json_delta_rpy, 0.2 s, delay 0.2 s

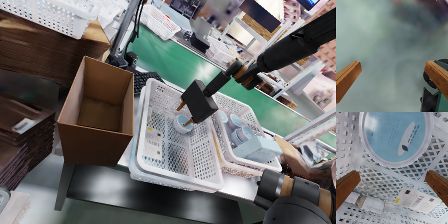R 504 -564 117, 7 2 -100, -96 28 -7, 72. L 269 410 -401, 21 -1 -98, 0 -100 1, 72. Base. Head -49 54. Camera 330 -29 509, 33 -73 -60, -58 -66 48

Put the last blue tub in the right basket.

{"right": {"position": {"x": -2.3, "y": -1.9, "z": -17.9}, "rotation": {"roll": 0.4, "pitch": 0.3, "yaw": 0.0}}}
